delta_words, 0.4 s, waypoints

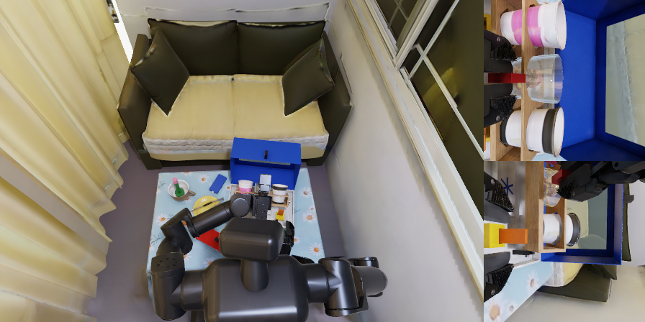R 195 1299 504, 11 25 96, 99 -1 -11, 37. L 102 1251 606, 6 83 56, 99 0 -11, 12. Camera 1392, 1 84 55, 100 -1 0

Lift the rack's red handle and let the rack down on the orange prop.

R right 0 open 1 L left 2 down 11 near 16 tipaway 7 tipright 1 close 12
